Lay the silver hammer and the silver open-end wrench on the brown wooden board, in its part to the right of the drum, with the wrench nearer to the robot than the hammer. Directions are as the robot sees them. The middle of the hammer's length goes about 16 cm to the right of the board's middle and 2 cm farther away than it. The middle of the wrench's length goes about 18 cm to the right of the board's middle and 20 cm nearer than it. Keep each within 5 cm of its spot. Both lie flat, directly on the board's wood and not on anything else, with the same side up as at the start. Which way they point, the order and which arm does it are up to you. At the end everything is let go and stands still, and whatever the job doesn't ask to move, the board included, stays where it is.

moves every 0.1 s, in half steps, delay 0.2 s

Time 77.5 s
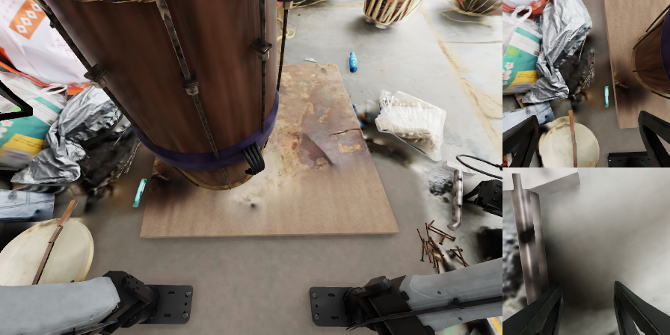C562 R654635291506597523589505454052 L404559302499588547600502499098

R500406561506498486500
R492430574507498487500
R480452584505498488500
R485482564503500491500
R494502542501504491500
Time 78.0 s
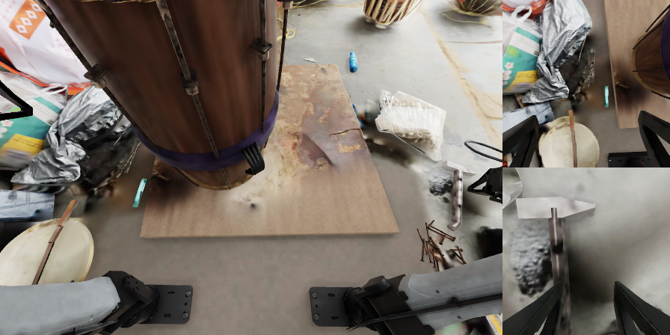C562 R653627299507597524590505456052 L404559302499588547600502499098

R501516523500504494500
R494520508
R489530504
R489528504
R489526504
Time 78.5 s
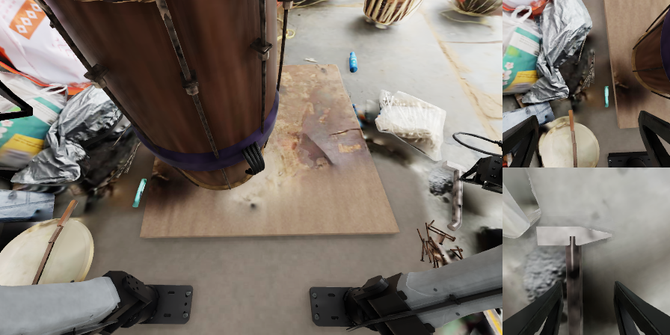C562 R653629304511596527590502456052 L404559302499588547600502499098

R489524504
R491524505
R491522505
R489522504
R489520504
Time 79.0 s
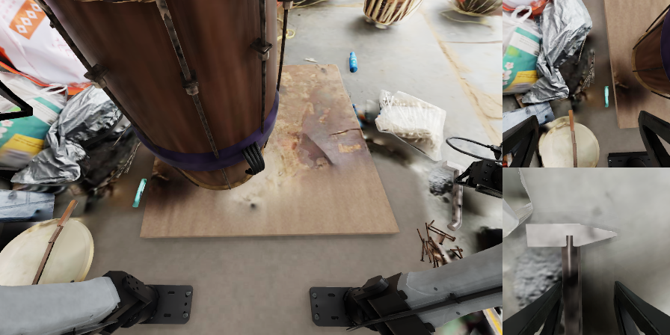C562 R653634304511596527590502456052 L404559302499588547600502499098

R489514506
R491508505
R491504505
R491504505
R491504505
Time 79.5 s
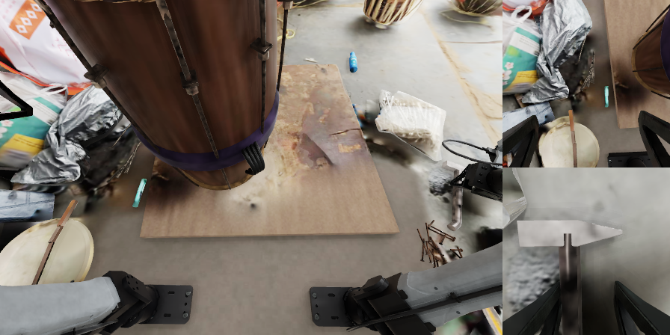C562 R653636304510596527590503456052 L404559302499588547600502499098

R491504505
R493502504
R496502501
hold
hold
hold
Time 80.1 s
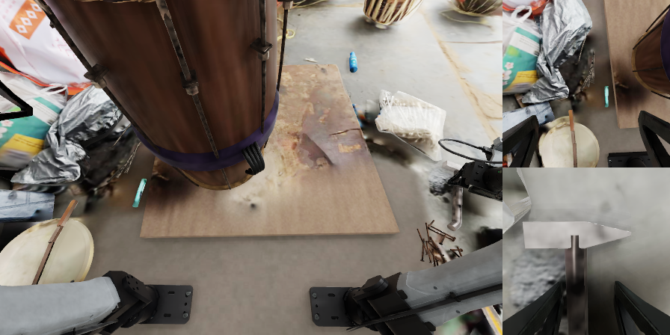C562 R652636305510596526590502456052 L404559302499588547600502499098

R500500500500500500460
R500500500500500500460
R500500500500500500470
R499500498500500500482
R499500498500500500483
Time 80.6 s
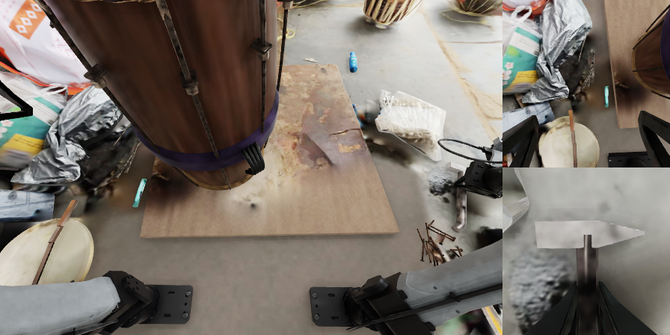C562 R652636305511596525590501456019 L404559302499588547600502499098

R497500499500500500483
R497500499
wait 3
R498474501
R498448501
R497420505
R502394512505502494490
R501376529509502489490
R499360544514504483490
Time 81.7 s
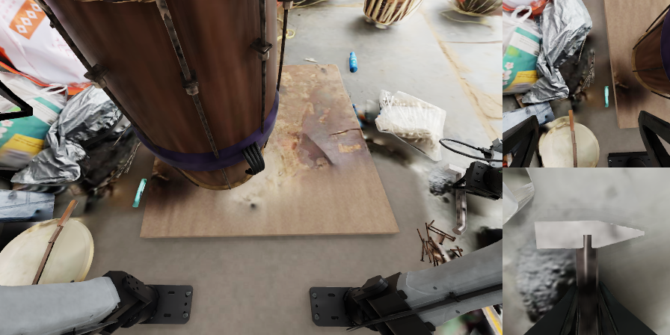C562 R649635302505598521589504455019 L404559302499588547600502499098

R513368548516502478490
R502376554518504477490
R485388553515504483490
R463400556514506485490
R453408563514506485490
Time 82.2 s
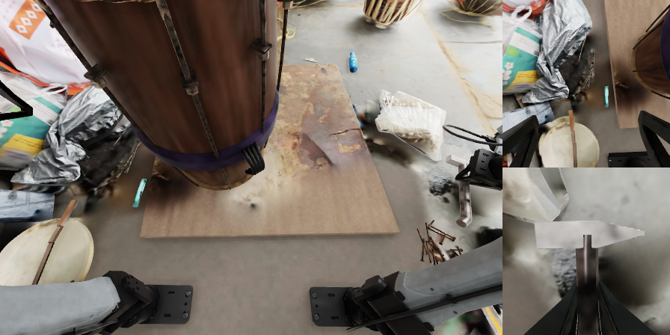C562 R643625306505598519589504454019 L404559302499588547600502499098

R448420561514508485490
R444434556513508488490
R445442551511510488490
R447442552511510488490
R448440554513510488490
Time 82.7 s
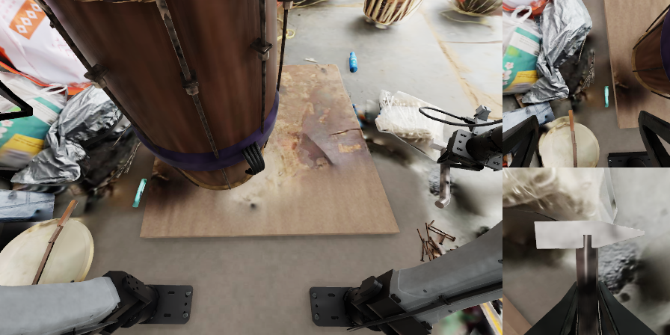C562 R628621317507598518589503454019 L404559302499588547600502499098

R449438556515510489490
R446438555515510489490
R446438555515512489490
R444438556515512489490
R447438557515512489490
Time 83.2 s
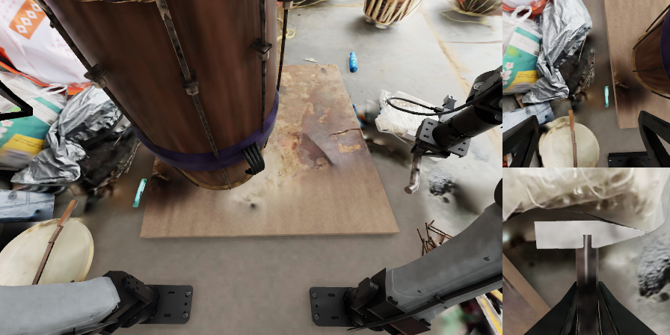C562 R615621324508598517588501452019 L404559302499588547600502499098

R447438557516510491490
R447438559518510490490
R449438563518512490490
R448438567516512491490
R449440571517512493490
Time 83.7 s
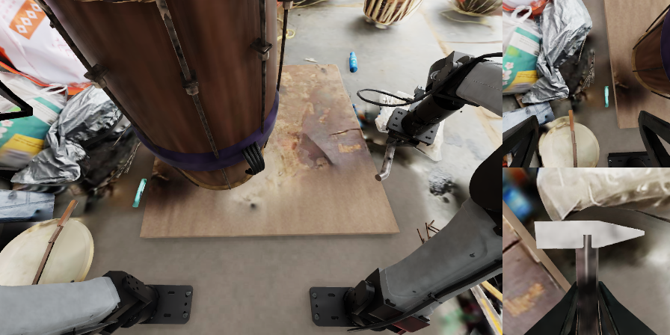C562 R598621333510598516587499450019 L404559302499588547600502499098

R449448571517512493490
R445460566513510494490
R443464564511510494490
R444460568511510494490
R444458568513512494490
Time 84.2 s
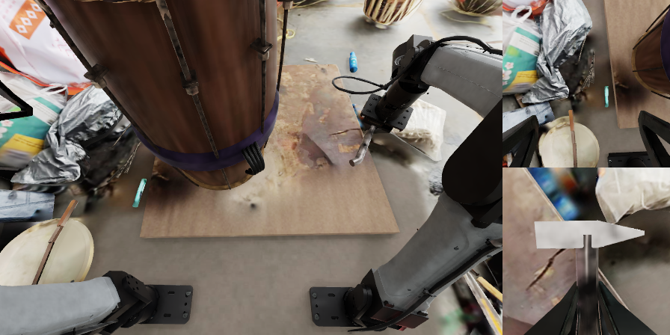C562 R584618342513598517585498448019 L404559302499588547600502499098

R444458568515512495490
R442458569515512495490
R441462567513510496490
R441466567513510496490
R443480564513510496490
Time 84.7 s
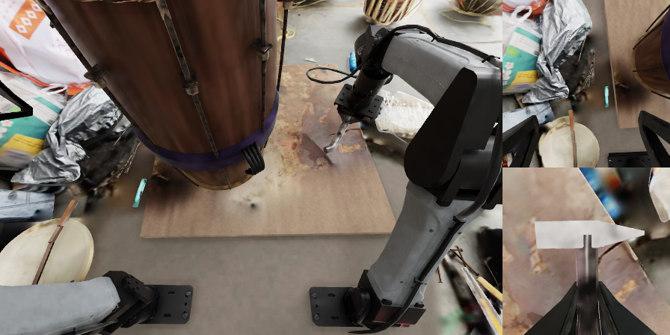C562 R570619351514598516584497445019 L404559302499588547600502499098

R447490563515510495490
R460504553513510496490
R475508541513508496490
R487504538513508496490
R498486532513506496490
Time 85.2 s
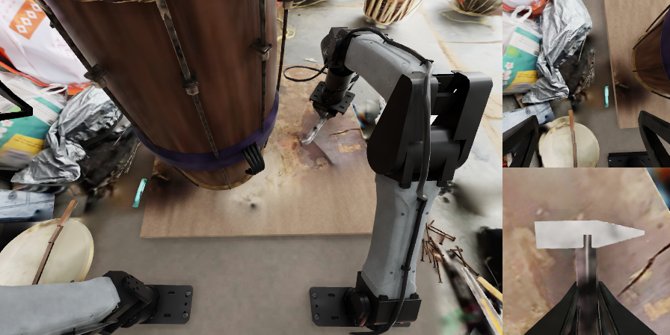C562 R558625358515598516582496443019 L404559302499588547600502499098

R502488525511504496490
R502490527513502496490
R503494522511502496490
R504498511507502496490
R502496514507502496490
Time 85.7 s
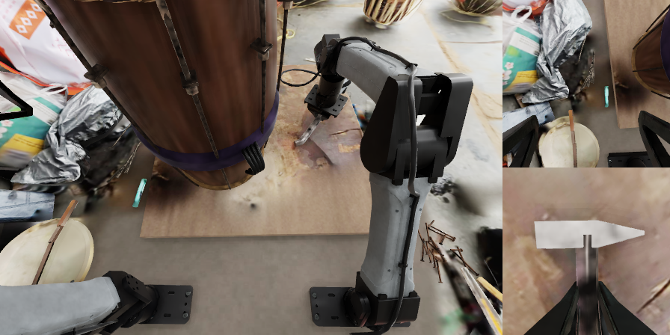C562 R557629361516597518581498441019 L404559302499588547600502499098

R503496516507502496490
R502498514507500496490
R502502512505500496490
R502500508
R502498506
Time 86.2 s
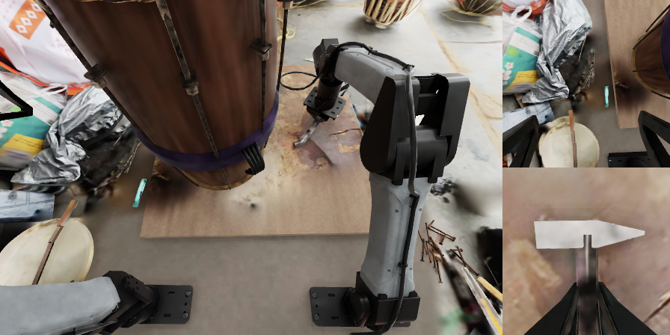C562 R557631362516596520581499441019 L404559302499588547600502499098

R501498504
R501498504
R502498506
R501498504
R502498506
R501498504
R501498504
R501498504
R501498504
R501498504
R501498504
R501498504501500497538
R501500504501500497538
R499498504502500499526
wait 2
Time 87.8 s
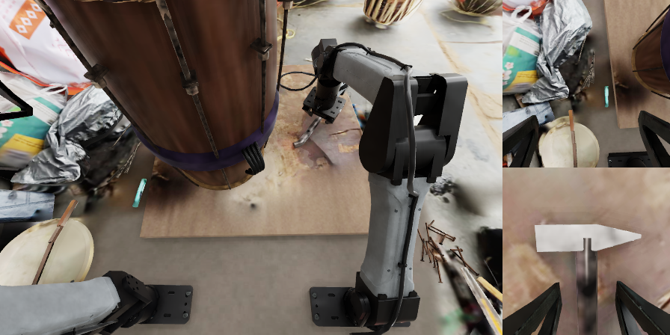C562 R558631362520596521580497441055 L404559302499588547600502499098

hold
R492484496
R491468492
R486442483
R483418478
R481394474506500506500
R482372476513500507500
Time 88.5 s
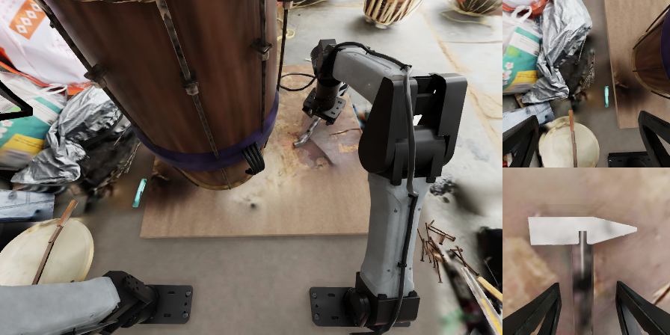C562 R557631359520597516581493441055 L404559302499588547600502499098

R487364473516502505500
R491370465516502505500
R494384454512502505500
R498402440508502504500
R498434453
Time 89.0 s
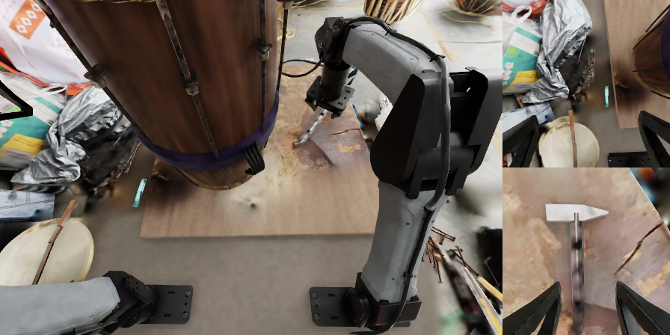C562 R556612353519596520581496441055 L404559302499588547600502499098

R497456470
R496474480
R496480480
R496480482
R496478482
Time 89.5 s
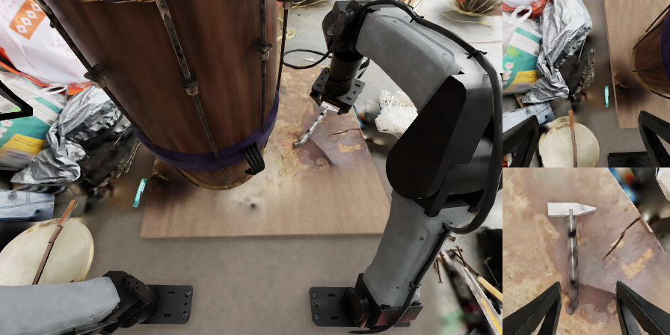C562 R556606349519596521581497441055 L404559302499588547600502499098

R496476489
R498480492
R499490496
hold
R499504498
